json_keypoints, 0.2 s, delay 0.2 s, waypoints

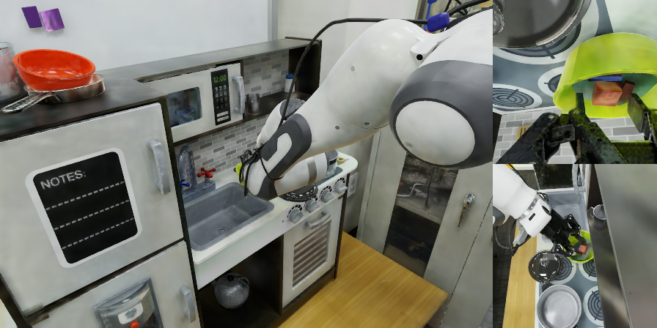R 838 -116 119, 65 -24 -72, 35 94 0, 48. Camera 199 424 584, 69 -54 -48, -63 -78 -4
{"arm": {"points": [760.5, -86.6, 205.5, 826.4, -147.4, 118.9, 850.1, -84.0, 118.8]}}

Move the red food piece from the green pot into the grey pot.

{"arm": {"points": [765.7, -88.0, 203.6, 831.5, -148.1, 116.3, 854.6, -84.1, 116.2]}}
